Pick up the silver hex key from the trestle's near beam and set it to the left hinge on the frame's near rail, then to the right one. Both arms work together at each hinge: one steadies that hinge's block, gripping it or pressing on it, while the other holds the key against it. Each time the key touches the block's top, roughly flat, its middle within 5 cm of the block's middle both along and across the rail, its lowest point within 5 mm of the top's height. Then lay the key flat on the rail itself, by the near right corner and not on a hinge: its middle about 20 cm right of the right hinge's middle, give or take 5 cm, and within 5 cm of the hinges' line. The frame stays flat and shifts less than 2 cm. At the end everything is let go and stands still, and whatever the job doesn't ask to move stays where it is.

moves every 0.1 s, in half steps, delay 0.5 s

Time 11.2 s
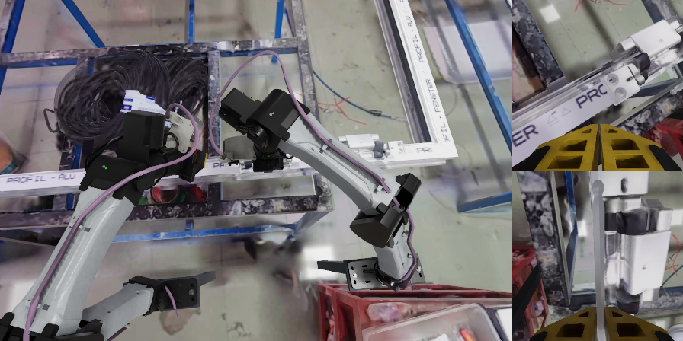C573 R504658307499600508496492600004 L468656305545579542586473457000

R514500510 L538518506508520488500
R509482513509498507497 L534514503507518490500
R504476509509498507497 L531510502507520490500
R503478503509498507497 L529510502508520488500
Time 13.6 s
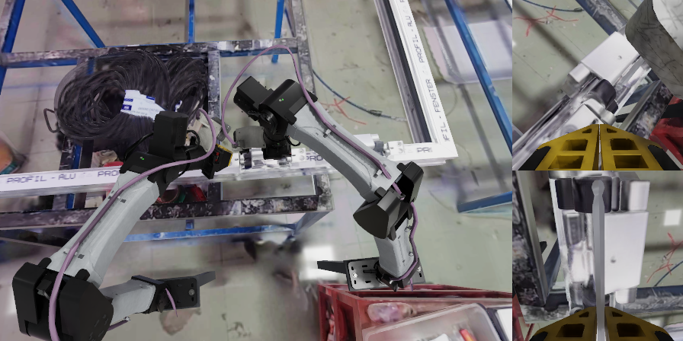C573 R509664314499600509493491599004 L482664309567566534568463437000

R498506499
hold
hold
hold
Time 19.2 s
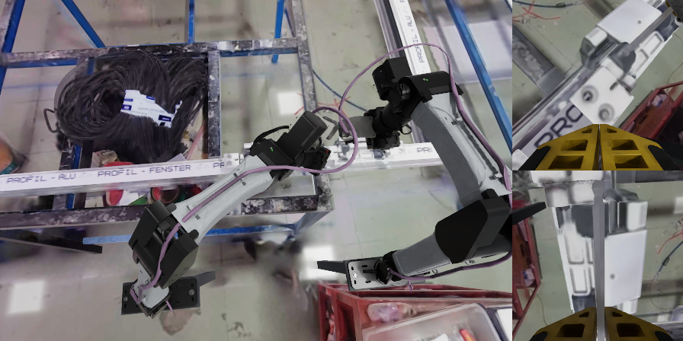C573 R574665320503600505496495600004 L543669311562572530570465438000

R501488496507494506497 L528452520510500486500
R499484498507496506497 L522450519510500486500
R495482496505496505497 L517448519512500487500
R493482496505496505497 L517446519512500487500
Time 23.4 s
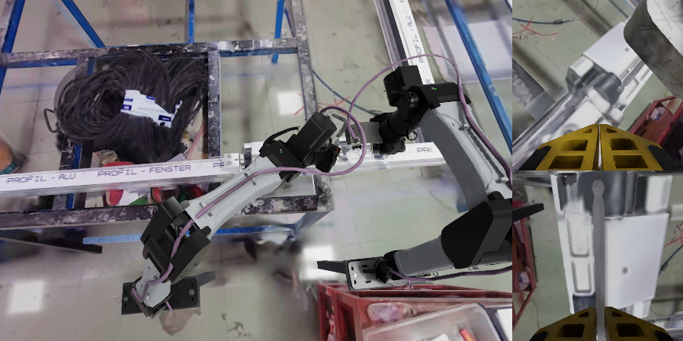C573 R577669318499600506493494600004 L550669314566566535569465437000

R500512508 L499548498
R498512506 L499546498
R499512504 L498546499
R499510504 L499546498496502505500
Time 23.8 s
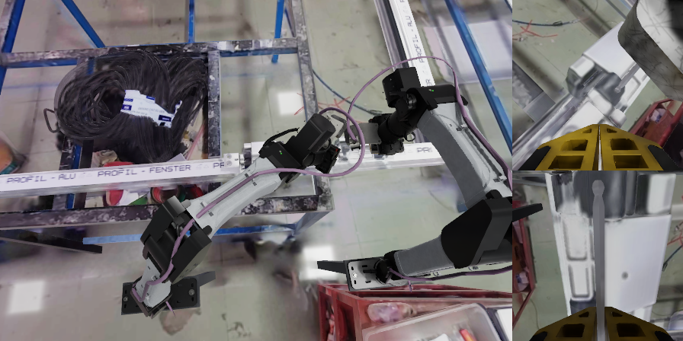C573 R577670319499600507493493600004 L550669315567565536568464436000

R499510504 L499546498496502505500
R499510504 L499544498495502505500
R499512504 L501536498
R499510504 L501532498
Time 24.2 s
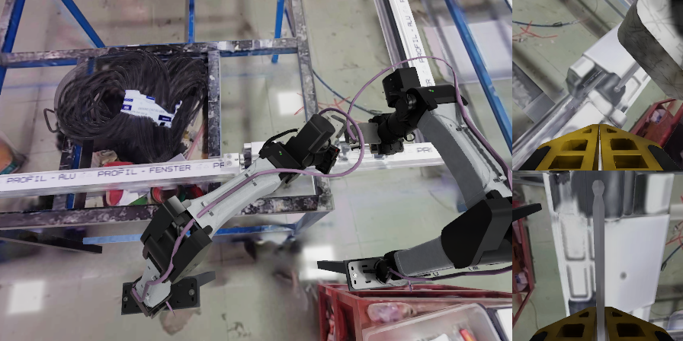C573 R577670319499600507493493600004 L550670315567565536568464436000

R499510504 L497532497496500505500
R499510504 L493532496494500507500
R499510504 L491530493493500509500
R499510504 L490530493493500509500
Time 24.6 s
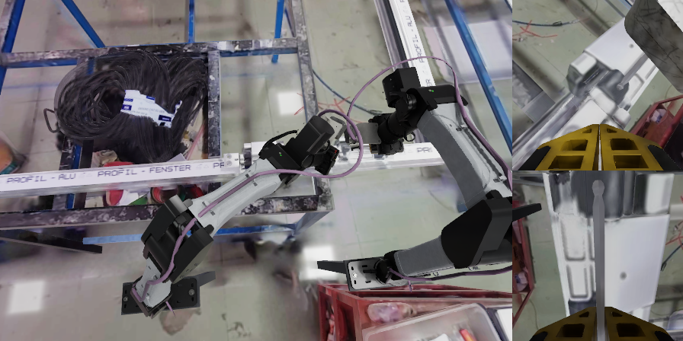C573 R577670319499600507493493599004 L550671315568564536568464436000

R499510504 L490530493493500509500
R503486505 L488520492493500509500
R507460504501504498497 L486510492493500509500
R529444506 L482500491493500509500
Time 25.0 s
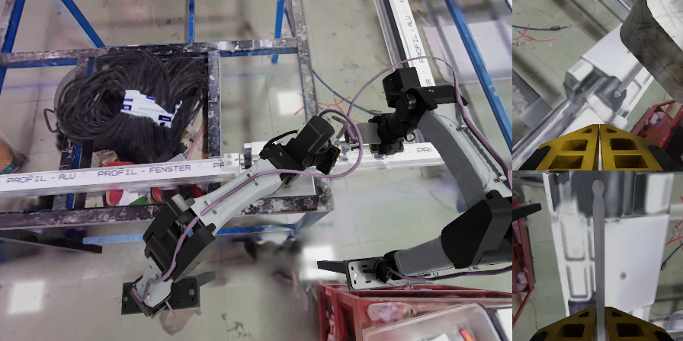C573 R577670319499600507493493599004 L551671315569563536567464435000

R552430506501506498497 L478488490493500509500
R566436500499506498497 L474480489493500509500
R577456492496504499497 L471468486494500507537
R579476491 L467458484496500507537
R583488492494498498497 L461452485498498508526
R554490499 L463464492498496508500
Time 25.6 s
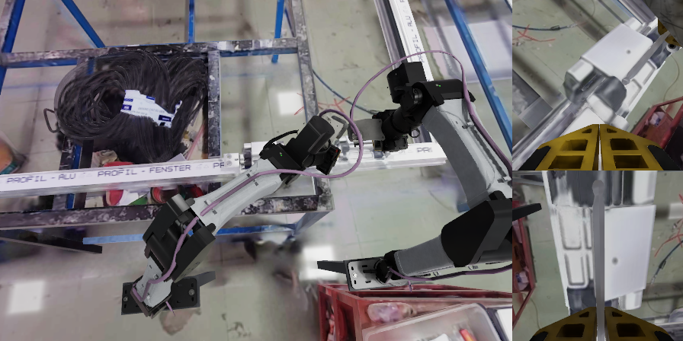C573 R582663321499600509498491600004 L551671315569563536567464435000

R551492504500494500497 L462456494500494506514
R559494504 L463446492503494505514
R576496505502496501497 L459440491503494505508
R561496505 L466440497506494502500
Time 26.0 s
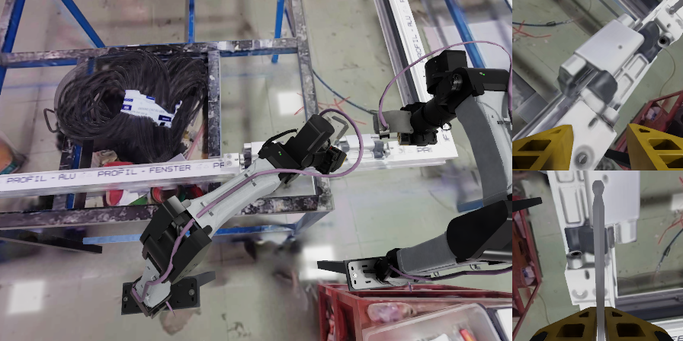C573 R595660319500600506503494600004 L550670313569565532566463435036

R556504507502496499497 L468424497509494498513
R558514508502494499497 L466418497509494498513
R570520511 L462414496510494501509
R558514514504496499497 L471416500511494497500
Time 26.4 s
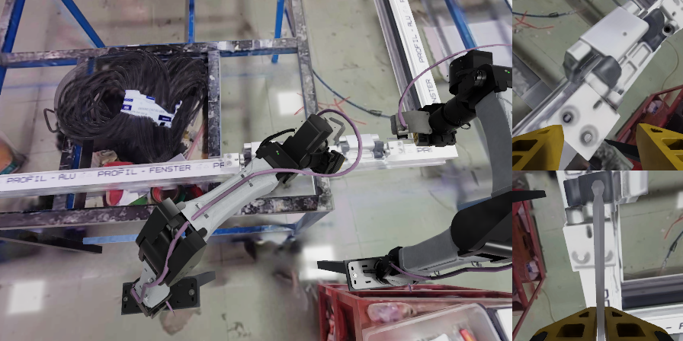C573 R605660319500600504504496600004 L547670311565569530568464436048

R549528518507494498497 L471408498514494496514
R542540520509492498497 L470400496516496494513
R538546519509492498497 L470398496517496492508
R531554515504494499497 L467394493519496493514
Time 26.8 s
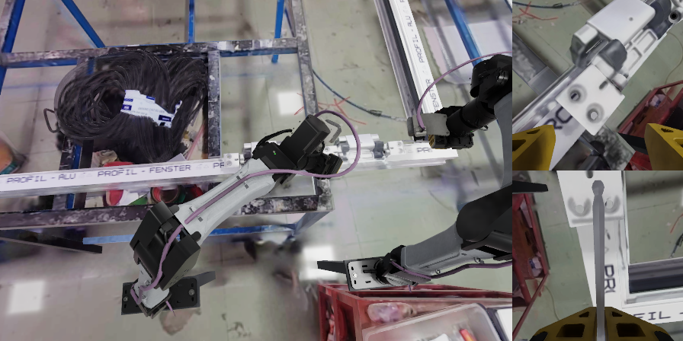C573 R615663318500600502506498600004 L543669309562573529570465438060

R524554517507496498497 L463392492519494493514
R512546518507494498497 L458392488518494495517
R508540517507496498497 L454390487518494495510
R507530519507496498497 L454394487518494495506
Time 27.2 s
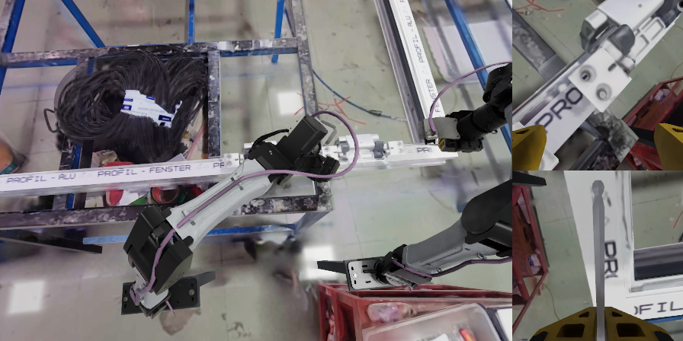C573 R623669318500600502506498600004 L539668307558576529572468439072

R506524516507496498497 L456402488518494497500
R504518514507496498497 L463412492516496494500
R503514511504498499497 L469418493516496494500
R503510511 L473422494516496494500
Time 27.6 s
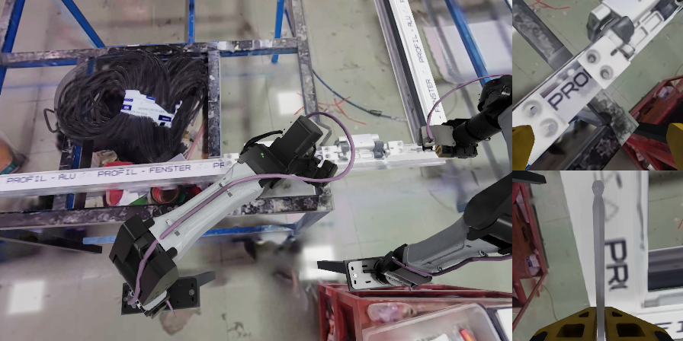C573 R625677318499600502505499600004 L534662304556577531574470440092

R503508511 L474420497516496494500
R502510509 L476418497517496492500
R500508506 L482418499517496490500
R500512506 L482418499517496490500
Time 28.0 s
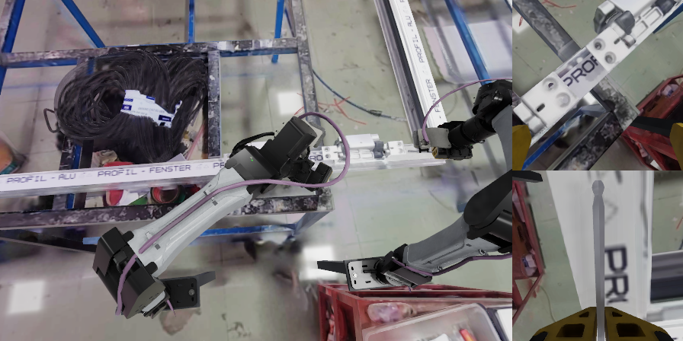C573 R625681318500600503504497600004 L529659302553578532576473441092

R500512506 L480420498517496490500
R502512507 L482422499517498490500
R500512506 L485424500517498490500
R501512504 L491426504518498488500
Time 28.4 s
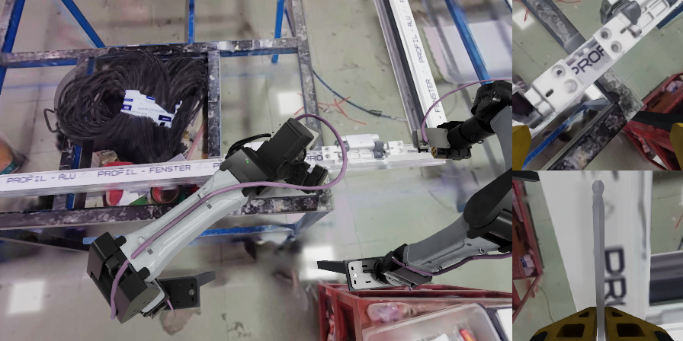C573 R626682319500600503504497600004 L526658300550580533577475441092

R499512504 L493428504518498488500
R499512504 L495428505518498488500
R499512504 L495426505518498486500
R499512502 L496430505516498488500
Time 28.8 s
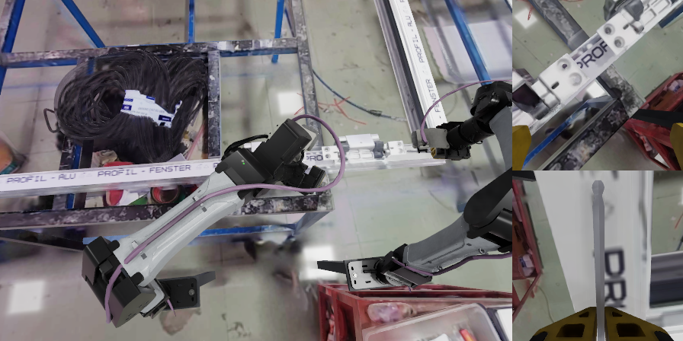C573 R626682319501600504504496600004 L524657299549581533578477442093

R499510502 L499446504511500489500
R498510501 L505472505508500494500
R498510499 L506488508
R498510499 L506494508
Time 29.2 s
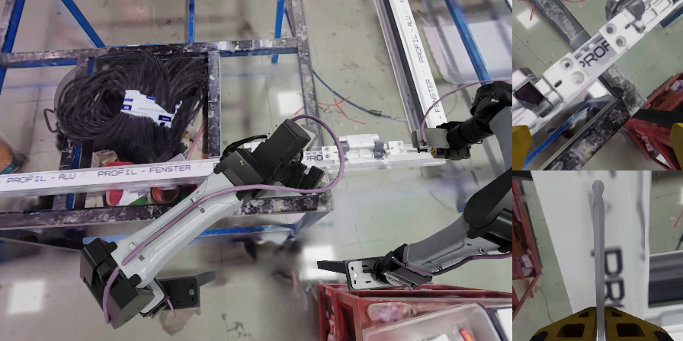C573 R626682319501600504504496600004 L523654300549579535578477442093

R498510499 L505494505
R496510499 L505496504
R496510499 L503498503
R496510499
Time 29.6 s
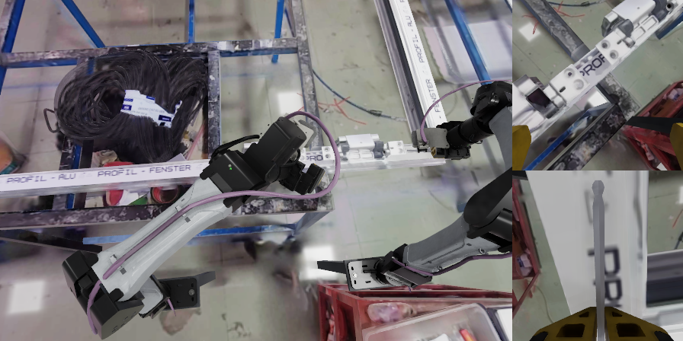C573 R626682320501600505504495600004 L522648300552576539577478441093

R496510499
R496508499 L502504501
R496508499 L500504500
R496508499 L500504500
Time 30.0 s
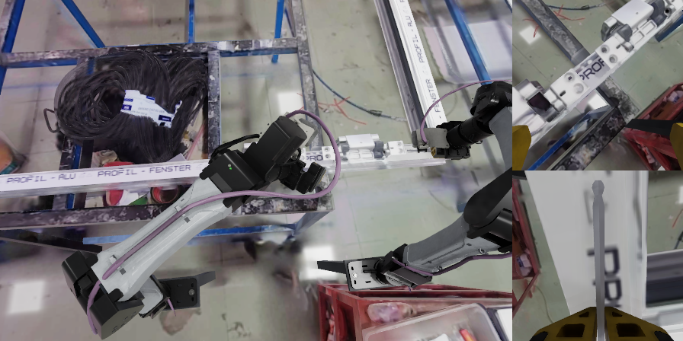C573 R626682320501600505504495600004 L523647300553575540577477440093

R496508499 L500508500
R496508499 L500506500
R496508499 L500506500
R496508499 L500506500
R496508499 L500506500
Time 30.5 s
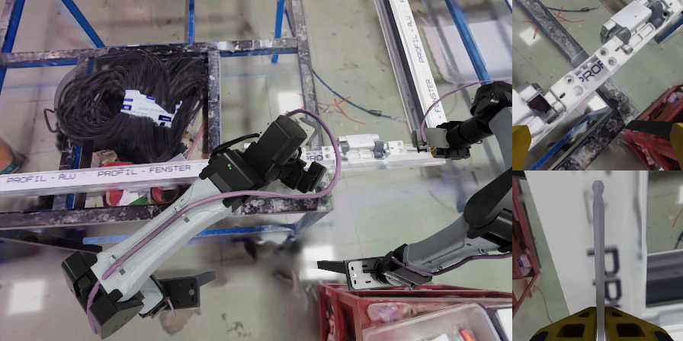C573 R626682320501600505504495600004 L523647300553575540577477440093

R496508499 L500506500
R496508499 L500504500
R496508499
R496508499
R496508499
R496508499
R498502499499498502514
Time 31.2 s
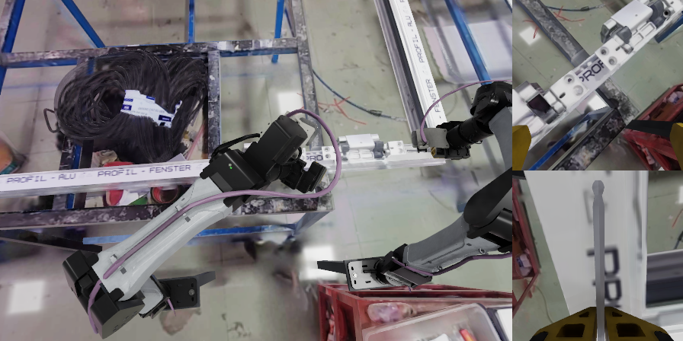C573 R626682320501600505504495600004 L523647300553575540577477440093

R501498498499498502513
R500494500499498502510
R500492492
R498462491496502501508
R499434489496504501508
R496394484498506499540
R494366478499510498537
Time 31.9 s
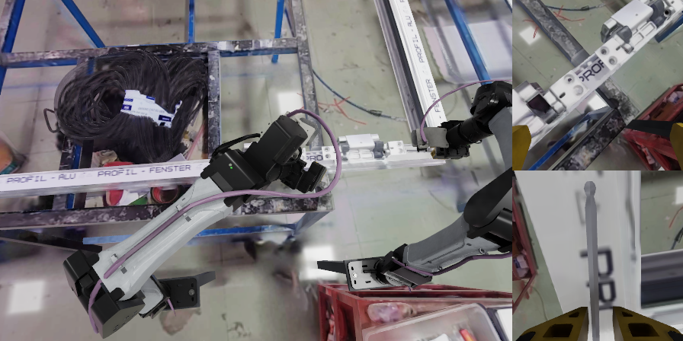C573 R626682321500600507504493600015 L523647300553575540577477440093

R488372468498512499520
R486382461498512499500
R486416463498510499500
R490442470499508498500
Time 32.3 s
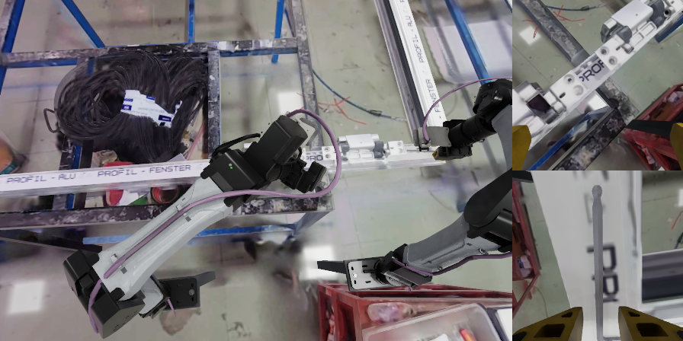C573 R626677321500600505504495600040 L523647300553575540577477440093

R494460478501506498500
R497464487503506497500
R500464492504506495500
R500464492505506495500
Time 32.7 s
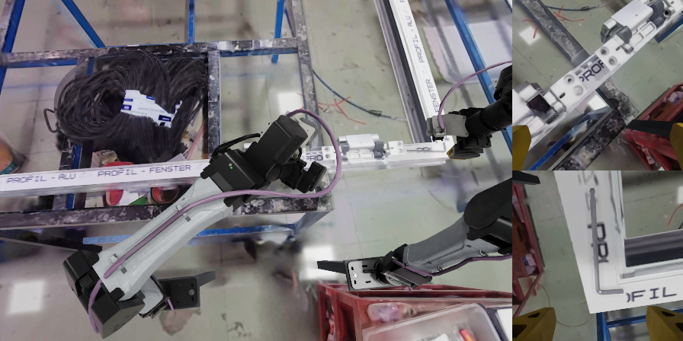C573 R625664319499600505507495600060 L523647300553575540577477440093

R502466494506504493500
R501474496505502495500
R502488499
hold
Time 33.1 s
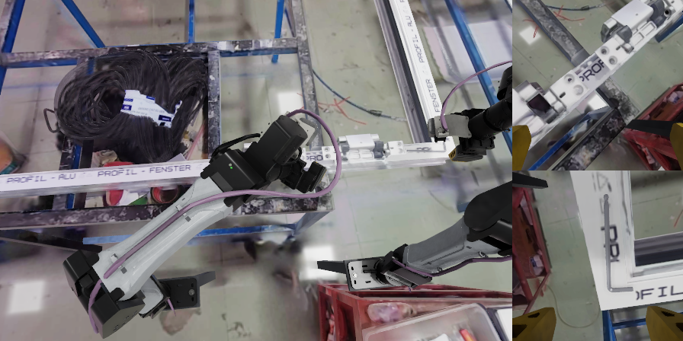C573 R624663317498600502509498600060 L523647300553575540577477440093

R504506501
R502506501
R502506501
R502506501
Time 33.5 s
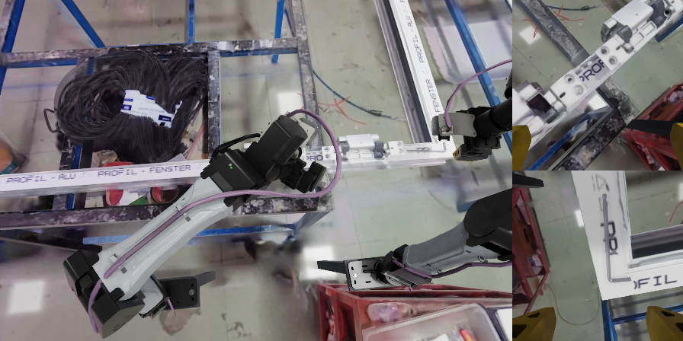C573 R624658316500600506510494599060 L523647300553575540577477440093

R501506502
R501506502
R501506502
R501506502
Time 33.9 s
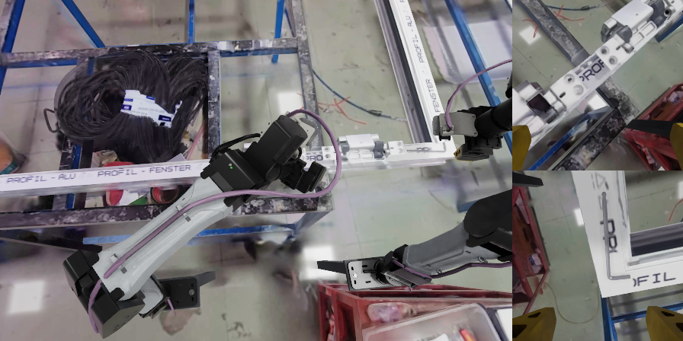C573 R625658316501600505510495599060 L523647300553575540577477440093

R501506502
R499506502
R499506502
R499504502
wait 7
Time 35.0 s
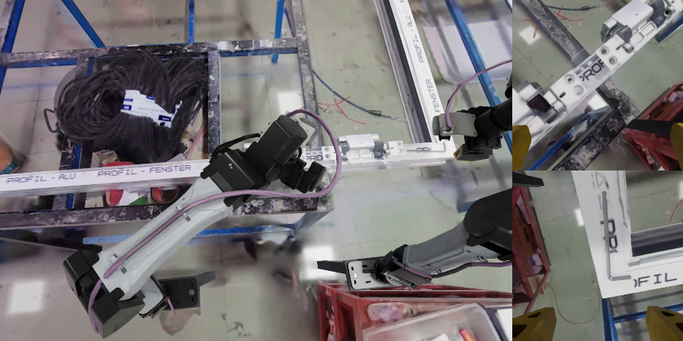C573 R625658316501600505510495599060 L523647300553575540577477440093

hold
hold
hold
hold
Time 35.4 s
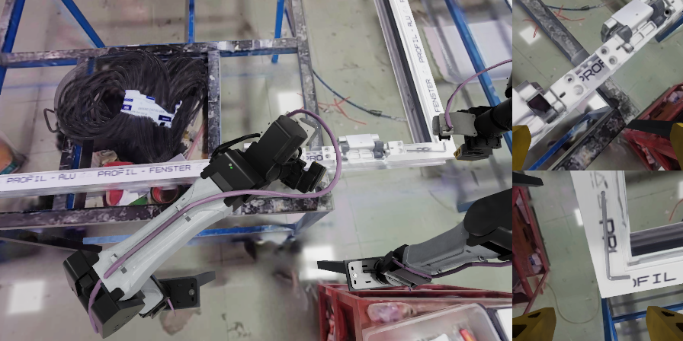C573 R625658316501600505510495599060 L523647300553575540577477440093

hold
hold
hold
hold
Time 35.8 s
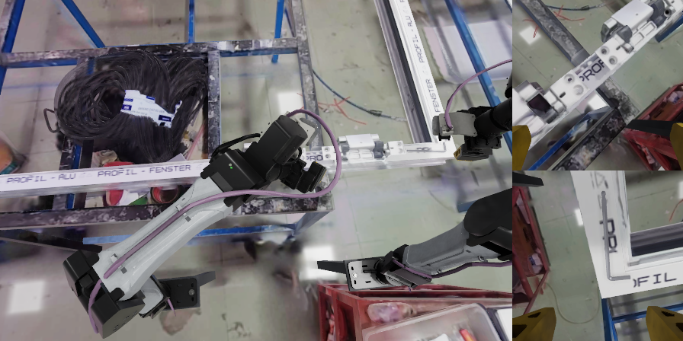C573 R625658316501600505510495599060 L523647300553575540577477440093

done
